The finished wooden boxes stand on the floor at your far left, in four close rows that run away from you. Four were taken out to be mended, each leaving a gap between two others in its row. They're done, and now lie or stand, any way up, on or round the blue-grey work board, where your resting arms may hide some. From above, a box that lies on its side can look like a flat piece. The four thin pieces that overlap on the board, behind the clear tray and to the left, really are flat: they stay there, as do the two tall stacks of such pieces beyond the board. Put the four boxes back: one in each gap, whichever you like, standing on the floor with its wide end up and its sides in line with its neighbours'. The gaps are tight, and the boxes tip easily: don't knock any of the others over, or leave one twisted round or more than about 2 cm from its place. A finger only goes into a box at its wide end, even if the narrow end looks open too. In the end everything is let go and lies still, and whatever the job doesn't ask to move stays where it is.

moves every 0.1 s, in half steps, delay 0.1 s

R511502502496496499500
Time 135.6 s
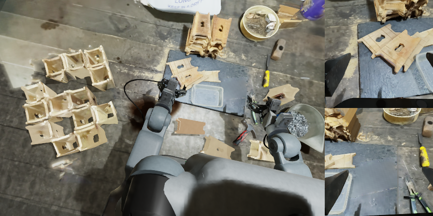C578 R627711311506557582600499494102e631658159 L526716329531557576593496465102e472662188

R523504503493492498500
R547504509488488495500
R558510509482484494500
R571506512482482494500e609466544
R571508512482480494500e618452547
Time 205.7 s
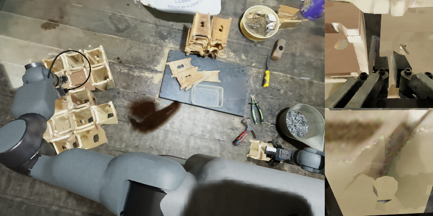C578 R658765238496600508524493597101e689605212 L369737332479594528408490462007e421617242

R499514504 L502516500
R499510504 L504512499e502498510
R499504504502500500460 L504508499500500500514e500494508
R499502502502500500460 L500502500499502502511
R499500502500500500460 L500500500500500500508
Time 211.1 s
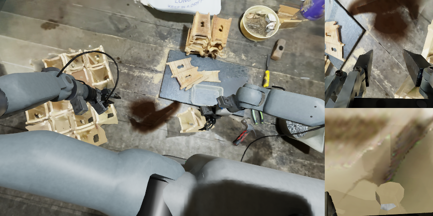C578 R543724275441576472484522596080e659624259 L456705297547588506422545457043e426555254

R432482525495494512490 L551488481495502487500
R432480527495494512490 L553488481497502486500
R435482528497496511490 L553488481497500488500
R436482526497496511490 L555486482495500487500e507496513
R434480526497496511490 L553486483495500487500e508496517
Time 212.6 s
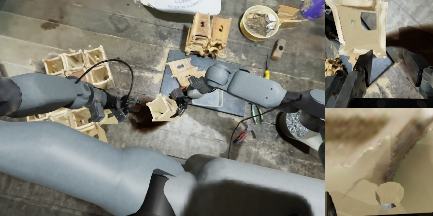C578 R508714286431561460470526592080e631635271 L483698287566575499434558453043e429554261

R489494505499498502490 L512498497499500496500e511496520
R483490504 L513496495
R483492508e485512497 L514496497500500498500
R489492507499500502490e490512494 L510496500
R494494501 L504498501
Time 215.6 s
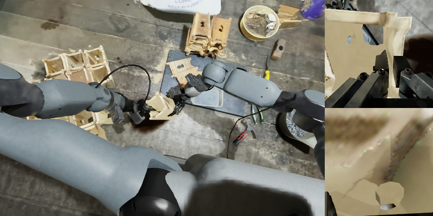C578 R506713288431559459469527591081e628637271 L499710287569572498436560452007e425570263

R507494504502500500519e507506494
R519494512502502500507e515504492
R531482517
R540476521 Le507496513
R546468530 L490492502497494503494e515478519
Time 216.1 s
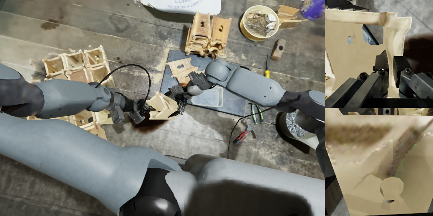C578 R509709289430559459468526591101e630636270 L499710287569572498436560452007e426569264

R548468529 L477486506495488505494
R548468529 L462476511494480510494
R550468527 L449468512491474513494
R548468528 L444462516489472515494
R545470526 L442462514489470515494
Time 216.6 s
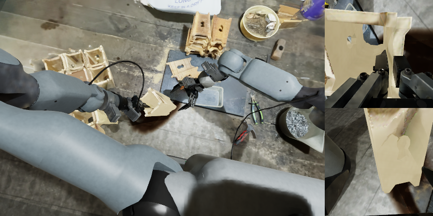C578 R521699296430558459468526591101e638630271 L488704291562578506443551436007e433556268

R536478522 L439464513489470515494
R527486516 L437466511487468515494
R514494509 L435470514487468515494
R509500504 L436472516490468517494
R507504502 L434476516488468517494
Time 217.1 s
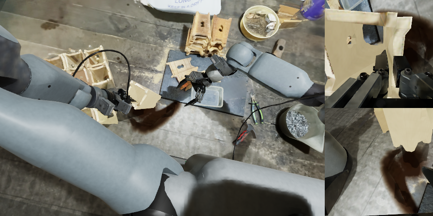C578 R525696299430559459468525591101e641627271 L474696295549586514457538418007e443542270

R507504502 L434478516488468517494
R505504503 L432484518488468517494e528468497
R505504503 L432486516488466517494e523474494
R505504503 L431488521490466517494
R504502501 L429490521490468517494
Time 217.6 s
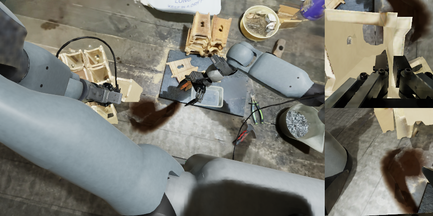C578 R526696299430559459468526591101e642627271 L457692299530594516484521404007e452533271

L429496519488468517494
L427500520488468519494
L429502523488468519494e511500510
L437504519490472517494e502504508
Re498490507 L459502518496482509494
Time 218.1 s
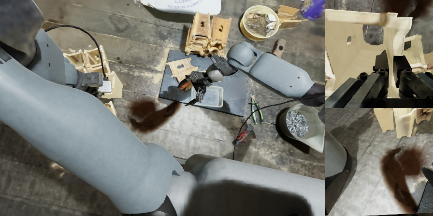C578 R526696300430559459469526591101e642627271 L440692304512599511511510401007e456532274

Re498490507 L466504512496484509494
L465504508494484510494
L467502510494488508494
L470500511496490507494
L474500510498490507494
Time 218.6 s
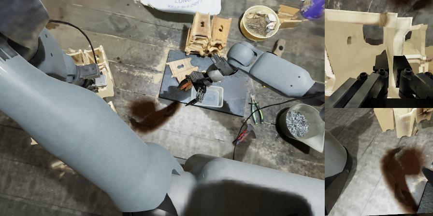C578 R526696300430559459469526591101e642626272 L434693306505600508523507403007e457533276

L485500506499494504494
L487500505499496504494
L483502506497494505494
L479500507497492505494
L479500507498492507494
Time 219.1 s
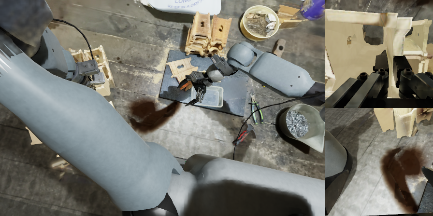C578 R526696299430559459469526591101e642625272 L431693306502600506528505404007e457534277

L484500504499496504494
L492500502e495500497
L494498501
L496498501
L496498501
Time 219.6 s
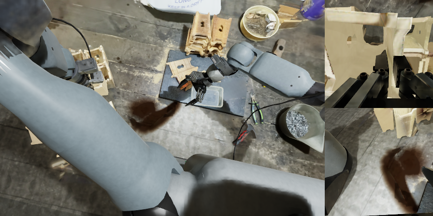C578 R526696300430559459469526591101e642625272 L429693307501600506531505405007e456535278

L496498501
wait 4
L498512500
L500524500
L501544498
L501556496
L501564496
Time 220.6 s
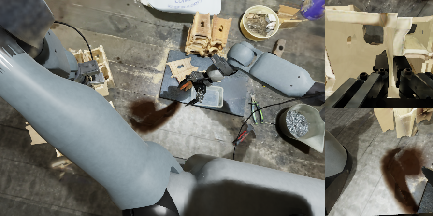C578 R526696300430559459469526591101e642625272 L429701307500600506531506405007e453541280

L501566498
L502568500
L501568498e462558505
L500568500e461560501
L500566502
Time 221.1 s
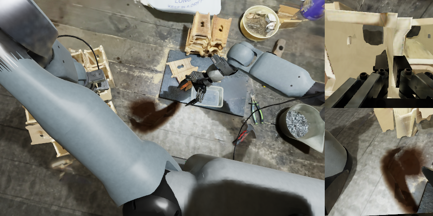C578 R526696300430559459469526591101e642625272 L429717306500600505531505405007e447554284

L501566504
L500566500
L500540498
L500534500
L500536502
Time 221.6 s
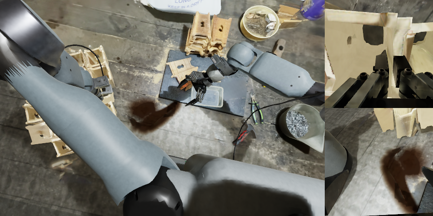C578 R526696300430559459469526591101e642625272 L429730307500600506530506405007e442566285

L500538498e485536497
L498522499e486522495
L500518500
L500518502
L500520498
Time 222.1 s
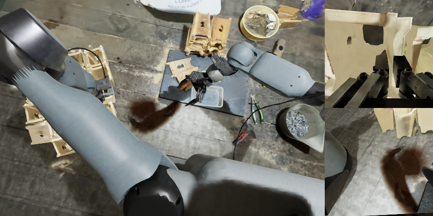C578 R526696300430559459469526591101e642625272 L429736307500600506530505405007e441572286

L500518498
L500510500
L500510500
L500514500
L500516498
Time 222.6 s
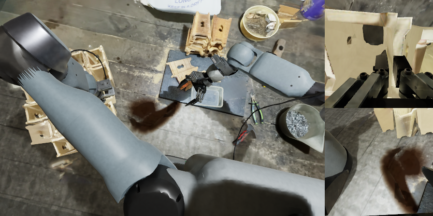C578 R526696300430559459469526591101e642625272 L429740307500600506530505405007e441575286

L500510500
L500504500500498500514
L500502500500498500511
L500502500500500500509
hold
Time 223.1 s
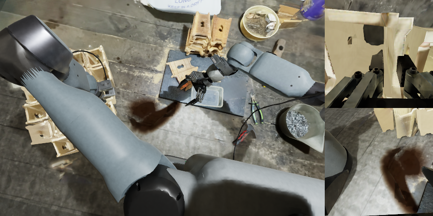C578 R526696300430559459469526591101e642625272 L429741307499600505531505405016e441576287

hold
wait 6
L500488500
L500476498
L501456496
L502444491
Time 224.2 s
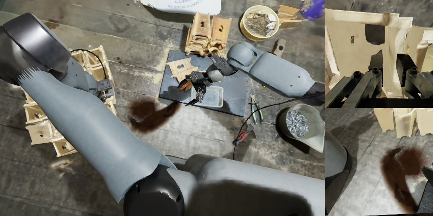C578 R526696300430559459469526591101e642625272 L429737307500600506530506405017e441573286

L504436493
L507434494
L509432494498500500540e502436475
L513432495498500500540e504438472
L520436497500498500540
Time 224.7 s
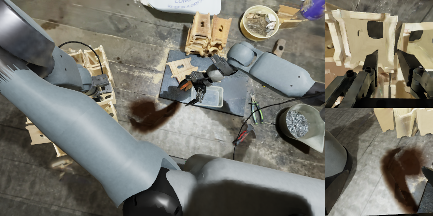C578 R526696300430559459469526591101e642625272 L430722306499600505530505405037e442559281

L522438497500500500540
L519454495500500500540
L514468497500500500531
L507484494498498500516
L501494496498498500506
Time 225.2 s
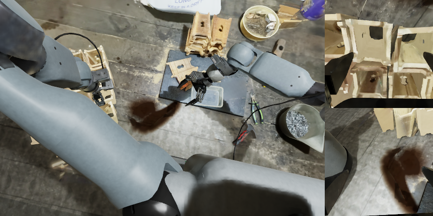C578 R526696300430559459469526591101e642625272 L434710306499600506530506405098e445548278

hold
hold
hold
hold
hold
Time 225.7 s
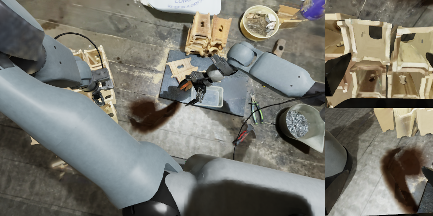C578 R526696300430559459469526591101e642625272 L434710306499600505531505405101e446547278

hold
hold
hold
hold
hold
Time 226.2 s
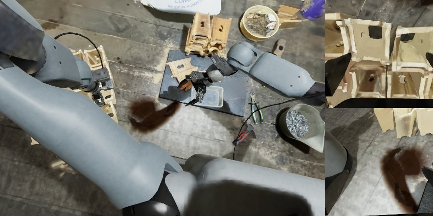C578 R526696300430559459469526591101e642625272 L434710305499600505531505405101e446547278

hold
hold
hold
hold
hold
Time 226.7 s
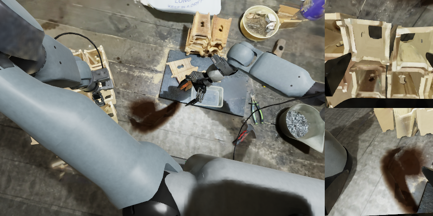C578 R526696300430559459469526591101e642625272 L434710305499600505531505405101e446547278

done
